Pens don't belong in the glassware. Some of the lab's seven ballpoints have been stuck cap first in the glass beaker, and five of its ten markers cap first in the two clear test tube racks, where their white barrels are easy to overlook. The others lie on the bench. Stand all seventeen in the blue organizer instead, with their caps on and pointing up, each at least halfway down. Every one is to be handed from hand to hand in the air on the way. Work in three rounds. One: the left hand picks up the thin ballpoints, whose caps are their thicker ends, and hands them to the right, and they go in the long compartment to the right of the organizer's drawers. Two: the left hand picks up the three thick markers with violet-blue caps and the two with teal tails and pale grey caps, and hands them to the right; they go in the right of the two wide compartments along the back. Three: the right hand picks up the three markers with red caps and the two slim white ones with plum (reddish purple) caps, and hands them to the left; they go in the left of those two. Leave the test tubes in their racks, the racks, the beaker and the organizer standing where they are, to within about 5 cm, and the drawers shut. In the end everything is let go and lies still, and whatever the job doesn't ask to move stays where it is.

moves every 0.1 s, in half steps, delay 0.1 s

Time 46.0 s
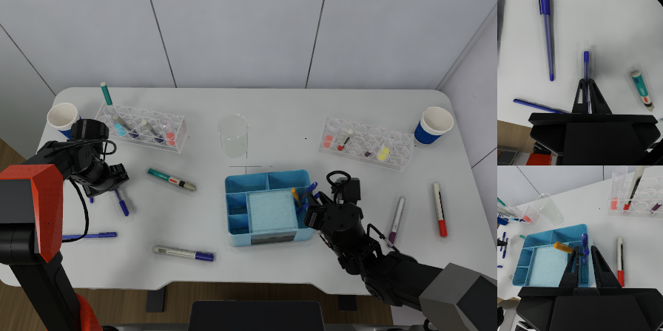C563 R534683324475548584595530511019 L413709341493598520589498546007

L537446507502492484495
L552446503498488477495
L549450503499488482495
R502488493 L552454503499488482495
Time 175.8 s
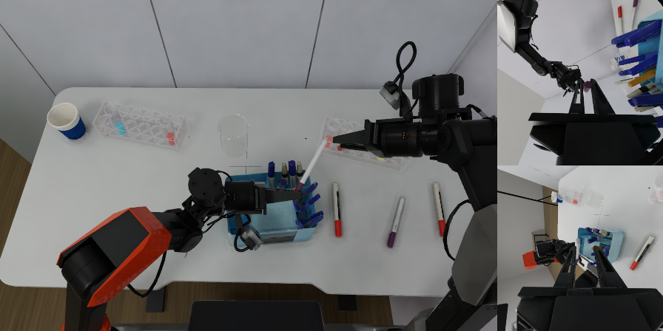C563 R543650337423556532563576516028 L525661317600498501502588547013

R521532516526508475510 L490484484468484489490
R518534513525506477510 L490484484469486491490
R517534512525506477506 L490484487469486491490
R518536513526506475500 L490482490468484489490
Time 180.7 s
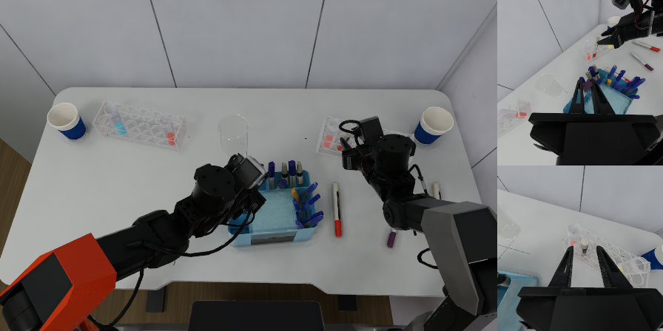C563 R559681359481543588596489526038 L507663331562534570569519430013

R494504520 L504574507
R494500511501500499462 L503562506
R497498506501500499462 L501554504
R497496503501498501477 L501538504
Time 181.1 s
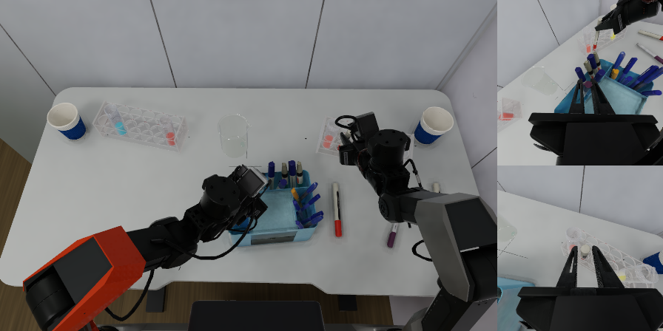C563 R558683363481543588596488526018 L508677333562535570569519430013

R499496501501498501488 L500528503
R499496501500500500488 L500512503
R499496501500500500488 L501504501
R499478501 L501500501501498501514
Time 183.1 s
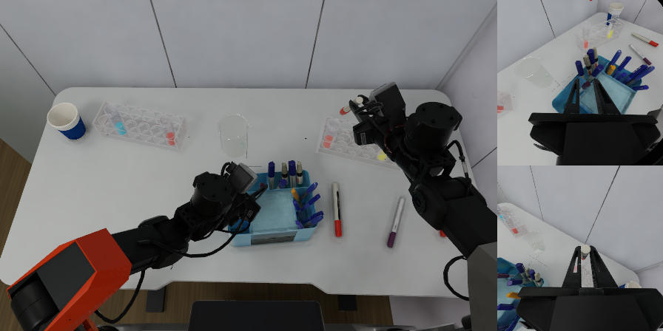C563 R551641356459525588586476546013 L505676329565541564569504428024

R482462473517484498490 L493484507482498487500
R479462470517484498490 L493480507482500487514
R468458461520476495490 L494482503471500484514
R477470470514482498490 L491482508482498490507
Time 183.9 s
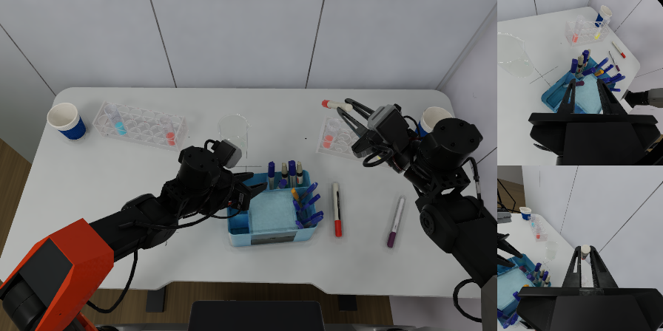C563 R540628343436506577568458560013 L504671329574547548566466433037

R457498449521476496490 L494484506471500484500
R466504458513480496490 L494486508480498488500
R467510460514480498490 L493488513482498490500
R459516451521476496490 L497486506472500485500
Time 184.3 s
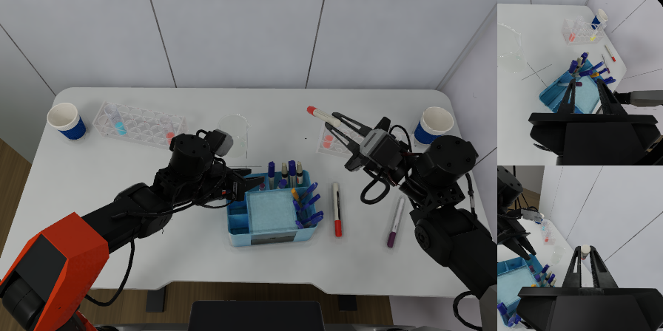C563 R533627336426499567558449563013 L503669330578547540562450439037

R468518461513482496490 L494488511480498488500
R468522461513480496490 L494488511480498488500
R462524451523474495490 L494486506472500482500
R471526464513482496490 L494490508480500488500
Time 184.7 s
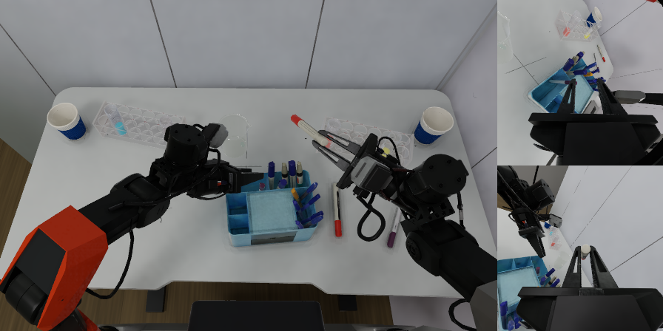C563 R527630327417492555547439563013 L503667330583546532556434449037

R471536467513482496490 L494492511480498488500
R464536457521474496490 L496486507472500485500
R471536467511480495490 L494490508482500490500
R479532481506488494490 L494488511480498488500
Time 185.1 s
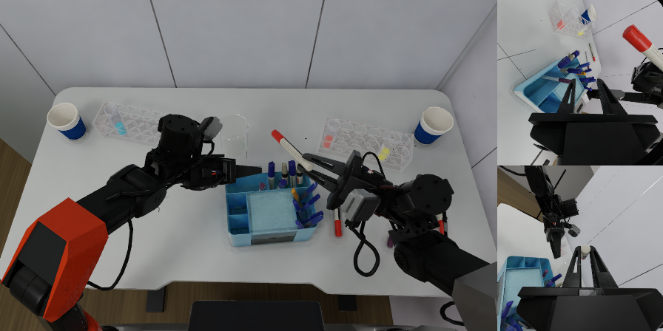C563 R520635320409489540536430561013 L502665331587543524549422461037

R481520477511486497490 L497484508469500482500
R486516483506490500490 L494482514468500481500
R493514496 L493484515468498481500
R499504499 L493484513467498479500
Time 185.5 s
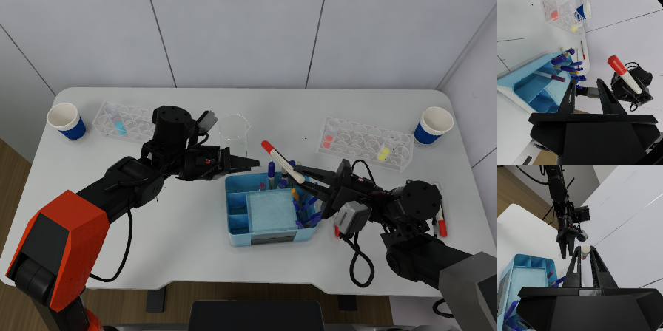C563 R518639317407488533531426559013 L502662331592537515539410479037

L494484511468500481500
L493486513468500481500
L493488513466500482500
L491490511466500482500
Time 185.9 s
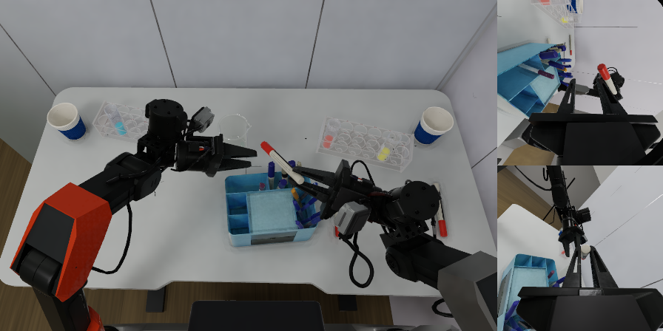C563 R517639317406488533531426560013 L501657333597525507525403502037

L493488510465500481500
L493490510468500481500
L494492508469500482500
L494498506482500490500
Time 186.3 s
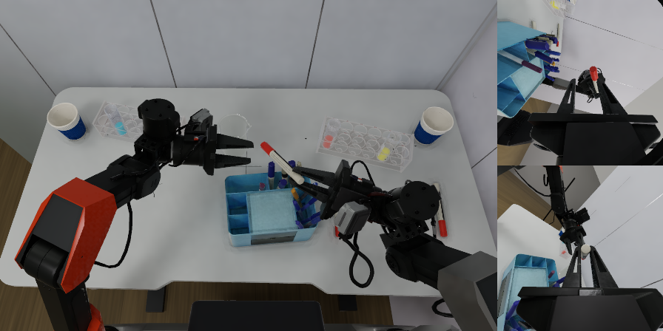C563 R517639317406488533531426560013 L500654334599513501512404527037

L494498506482500490500
L496490507475500485500
L494494506480500488500
L494500506485500493500
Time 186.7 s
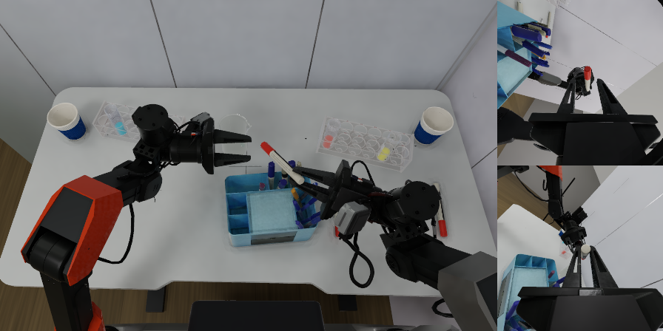C563 R517639316406488533531426560013 L500652335600504500504409541037

L496496504483500491500
L497498503492500494500
L497506503
L497504500
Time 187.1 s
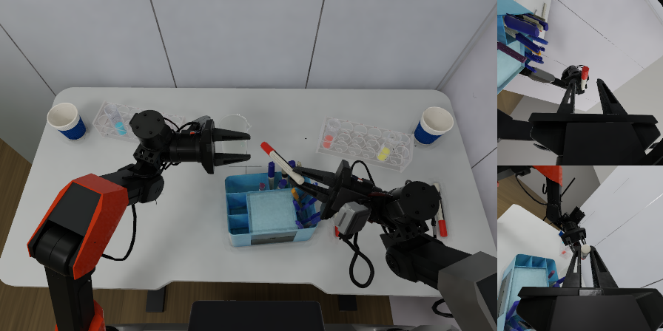C563 R517639316406488533531426560013 L500651336600499499500413549037

hold
hold
hold
hold
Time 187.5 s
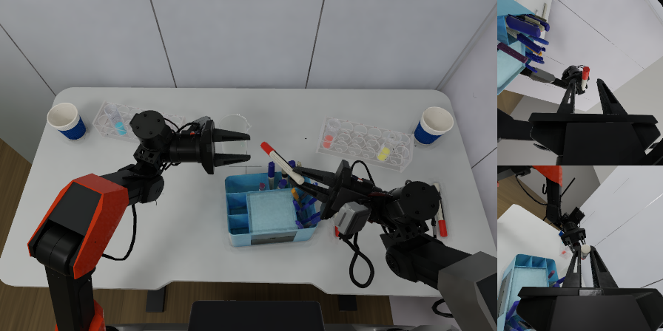C563 R517639316406488533531426560013 L500652336600499499500413549037

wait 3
L507498499
L516498499
L534496495
L550494491
L551496490
L544498494
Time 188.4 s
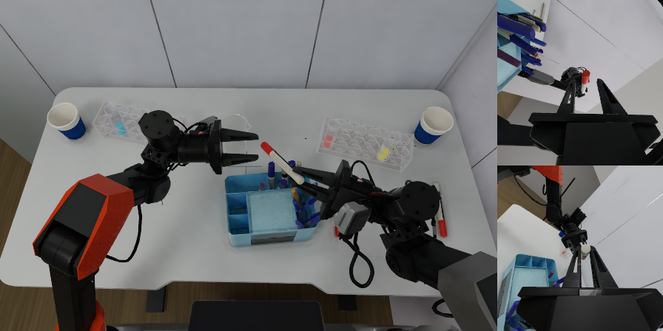C563 R517639316406488533531426560013 L505651335600499500500413549037

L531498498
L526498498
L516498499500500500463
L509500497500500500463
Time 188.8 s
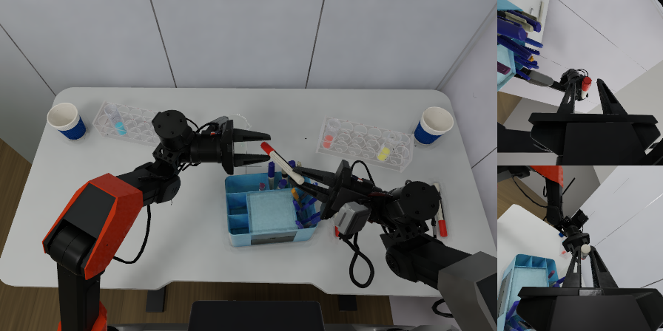C563 R517639316406488533531426560013 L510651335600499499500413549029

L504500499500500500478
L504500499500500500487
L504500499500500500487
L504500499500500500487
R500500500501500499520 L504500499
R499500501501500499520 L504500499
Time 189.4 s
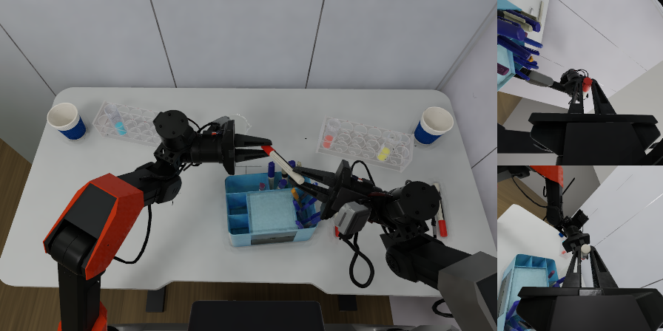C563 R517639316406488533531426560014 L510651335600499500500413549014

R499500501500500500515
hold
hold
hold
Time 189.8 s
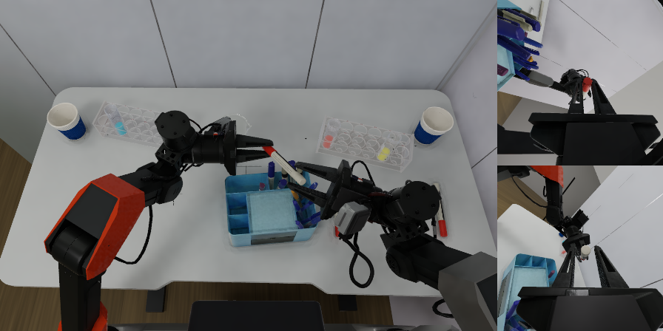C563 R517639316406488533531426560031 L511651335600499499500413549014

hold
R517502492
R534504487
R548516493487512498500 L499496501504500502490
R551526498476524498500 L496492501506500503490
R542530501470528498500 L491482503510502504490
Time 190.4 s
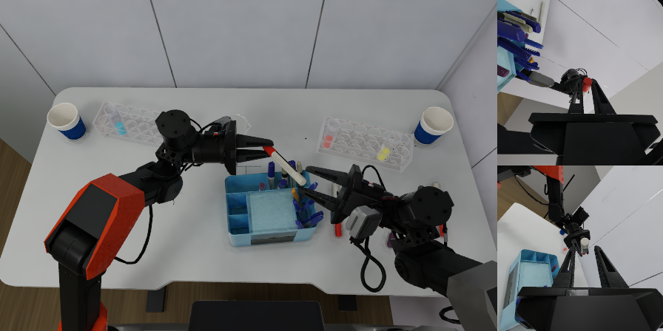C563 R523641315408491538533429562031 L511651335600500499501412548014

R532530502470526498500 L489470503515502507490
R525530506469526499507 L480458505522500512490
R522530506469526499507 L473450504527500513490
R518530505470524498500 L466446502528500515490
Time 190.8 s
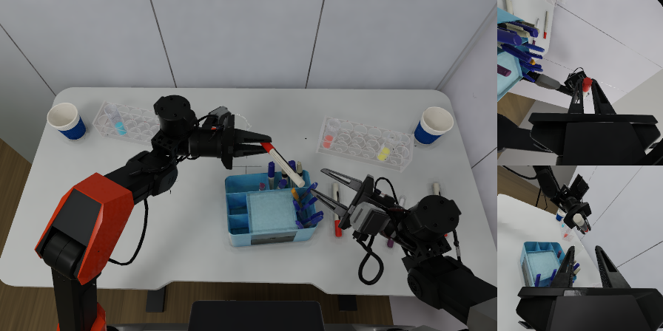C563 R529646317416500554544441568034 L510648336600507499507408539014

R517530506470524498500 L463450502529500516490
R517528506470524498500 L463460499529502516490
R518528508470524498500 L462466498529502516490
R518526508473524498500 L462478498529500516490
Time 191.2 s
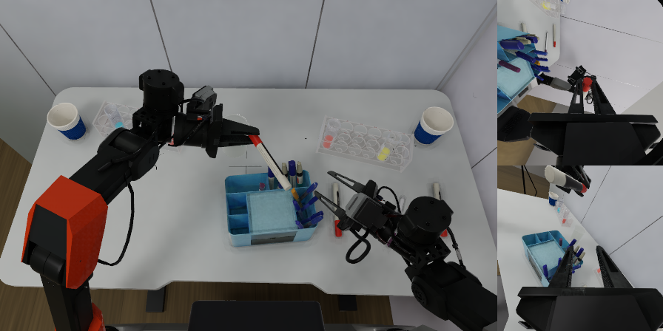C563 R534654319429517568557458570037 L503640335598521500520403515014

R518526508473524498500 L463484496531500518490
R518528508470524498500 L468492495529500516490
R517528509470524498500 L469492496529500516490
R517528509470524498500 L470500498528498518490
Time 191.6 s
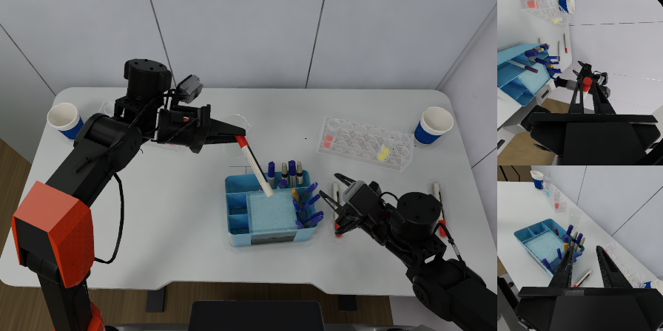C563 R538660320443533575569471566037 L496639334595532505532406493014

R517530509470524498500 L473500501529498516490
R517532512470524498500 L483502505529500516490
R517532512470524498500 L487504510529500516490
R518532510470526498500 L498504516531502518490
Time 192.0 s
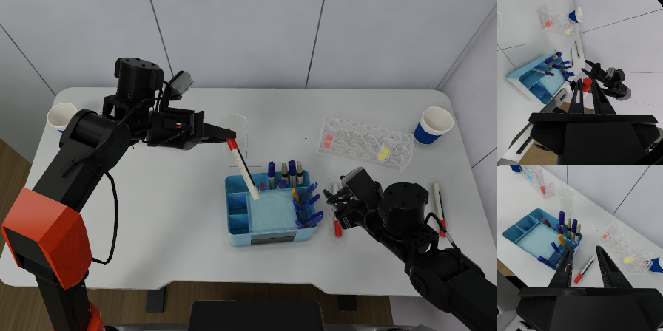C563 R541665322455547576579482559037 L492639335590541513543413476014

R518532510470526498500 L505508517528502518490
R517532509469524496500 L515506519528502518490
R518532510469524496500 L521504516528502518490
R518532513470526498500 L525502515529502516490
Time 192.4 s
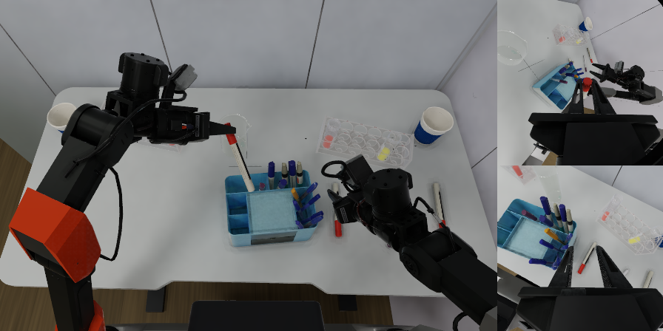C563 R546672323471566569589493544037 L492641339584549524555429456014

R520532512470526498500 L525504515531502518490
R518534510469526496500 L524506510531504518490
R517536512470526495500 L524510508529504516490
R515538510470526495500 L524514505529504516490
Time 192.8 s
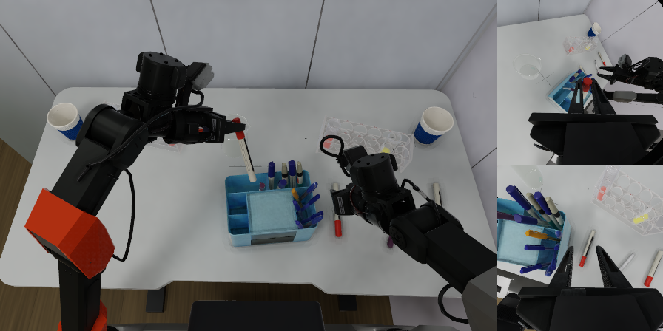C563 R549678325483580558596500528037 L496642343577553535562448441014

R514538509469526496500 L523520501528504518490
R514538509469526496500 L520522495528502518490
R512538510470526498500 L519526491529502516490
R510542507470526498500 L514534486522504515490
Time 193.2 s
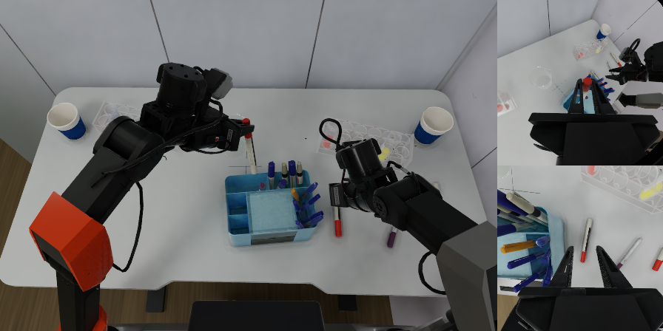C563 R551685326494591542600502510037 L500646345570554547567471432014

R507540507473522498500 L510538488515502510490
R506534506479516498500 L506534492510500507490
R504528504490508498500 L503524492
R504524504 L500512494
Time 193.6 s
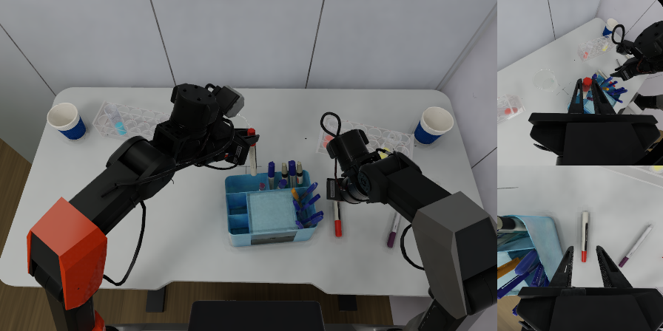C563 R552692327500596527600501496037 L501652344567553552568483429014

R504520502497502500500 L500506497
R504518499 L500506497
R503520500 L501506499
R503520500 L501508499
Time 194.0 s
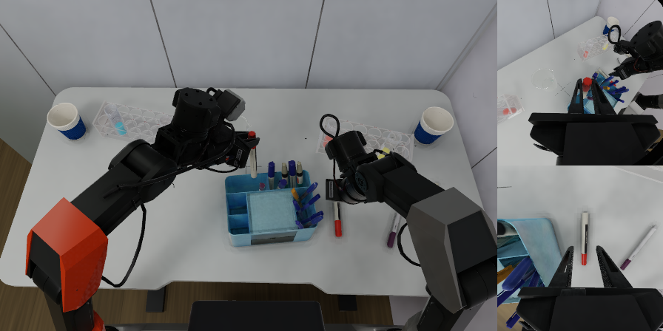C563 R552695328500596527600501496037 L501653343567553552568483429014

R503520500497504500500 L500506497
R504514499 L500504497
R504508499
R503502500
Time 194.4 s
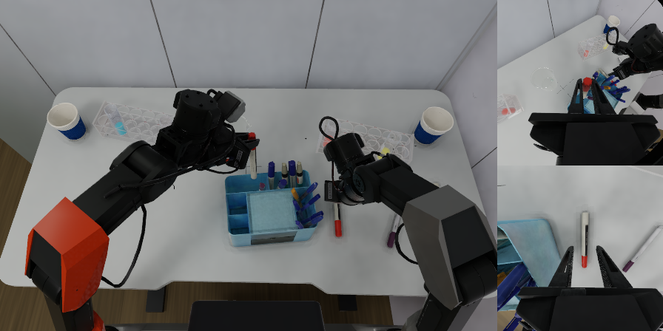C563 R552698328501597526600501495037 L501655343567553552568483429014

R501502499
hold
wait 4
R501510501 L500510500
R501520501 L499520499
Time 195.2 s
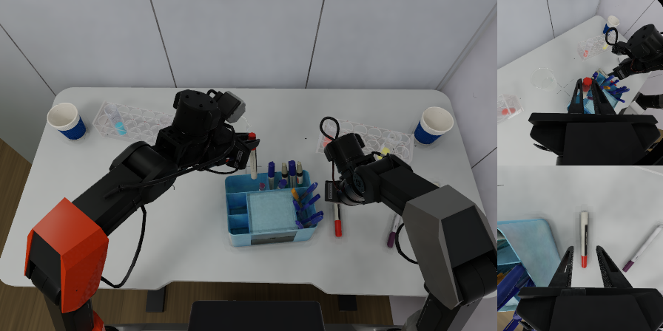C563 R553698328501597526600501494037 L502654343567553552568483429014

R503540503 L499546496
R501554504 L500564494
R503554503 L500578492
R501548501 L499580490
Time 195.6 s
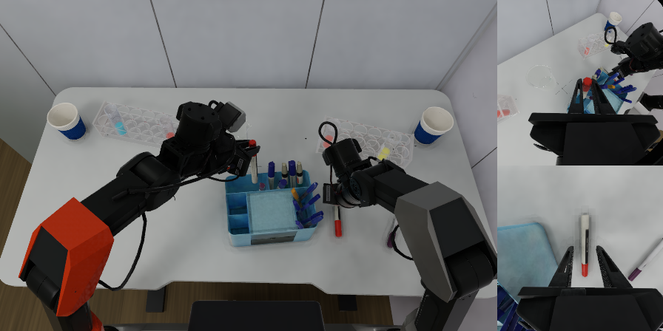C563 R553706329501597526600501493037 L502663343567552552568484428014

R501534501 L499576490496502501490
R501524501 L499570490
R501510501500498500462 L500560494
R500504500500498500462 L502556493
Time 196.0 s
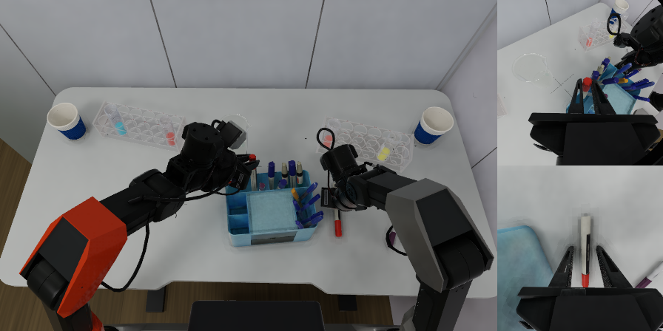C563 R553712330501597526600501493030 L502675342568552552568484428014

R500506497497500500477 L500540494
R499504496497500500488 L500528494
R497504497499498499488 L501514499
R497504497499498499488 L501506499
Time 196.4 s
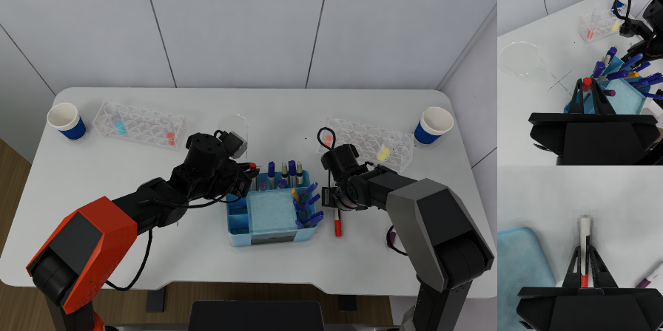C563 R553712330501596526600501493013 L502682341568553551567483428014

R500488497499500501490 L500504500500500500514
R499470496497502503490 L500504500500500500513
R496446493493508515490 L500504500499500501510
R492426497494514528490
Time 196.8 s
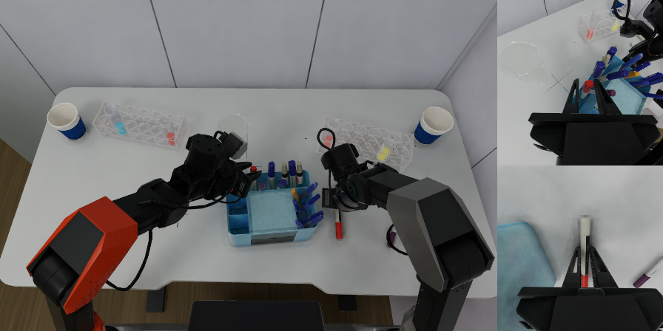C563 R553711328501597523600501493013 L502682341568553551567484428026

R496420496495518532490
R496424490494518531490
R495428483492518530490 L494484497
R491430481491518531490 L486470491
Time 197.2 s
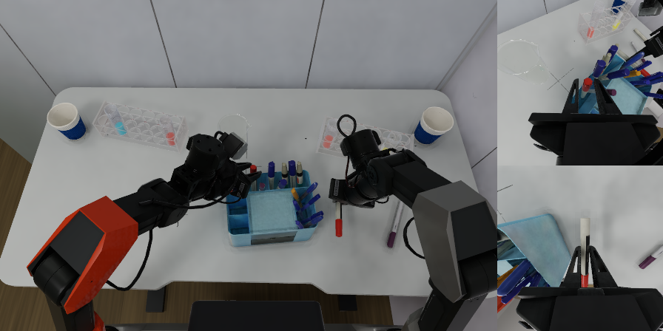C563 R551697325479597514595523480013 L502683340567554551567483428026

R486430488492518532490 L488446481514500498500
R482430498494518531490 L491432476528502495500
R477432508492516530490 L504438469537506495500
R474434516491516531490 L513452468537506495500
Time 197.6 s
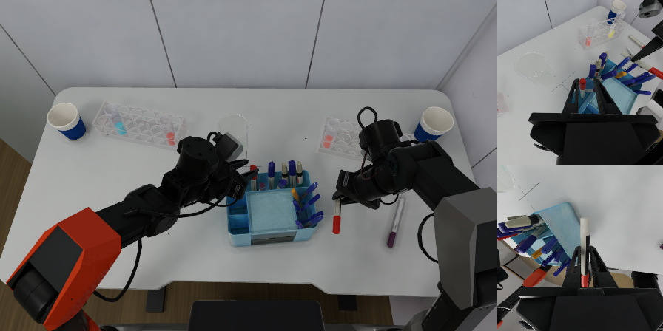C563 R547685322459591509584542466013 L500673338568546557567492426026

R473438526491518531490 L522462468535506497511
R471446530491518531490 L525464468537506498511
R470446532491516531490 L528462468538506497506
R471448533491516531490 L530464468537506495500
